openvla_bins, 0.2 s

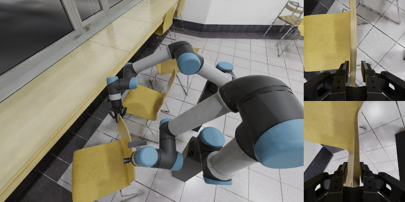R -229 134 965, 10 96 27, 84 -23 50, 23. L -101 327 767, -30 41 86, 94 -6 35, 23. Camera 887, 0 -60 -80

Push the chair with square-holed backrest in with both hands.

129 128 128 128 128 128 68 128 128 128 128 128 128 69
